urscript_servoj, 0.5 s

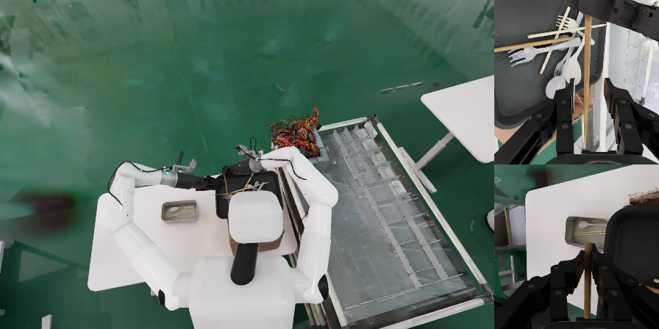R joints 118 -73 -78 50 -66 -65 117, 557 89 428, 24 67 -70, 12 -74 -67, 6. L joints -127 46 110 -41 22 84 -91, 474 99 449, 14 -79 -59, 7 -59 80, 30. Camera -107 -27 1581, 52 0 -85, -3 -100 -2
servoj([2.0653, -1.2752, -1.3699, 0.8669, -1.1594, -1.1424, 2.0405]) # right
rq_move(240) # right
servoj([-2.2135, 0.8058, 1.9227, -0.7227, 0.3926, 1.4712, -1.5855]) # left
rq_move(175) # left

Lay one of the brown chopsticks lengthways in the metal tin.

rq_move(255) # right
servoj([-2.1789, 0.8179, 1.9225, -0.8112, 0.3922, 1.3583, -1.6012]) # left
rq_move(255) # left
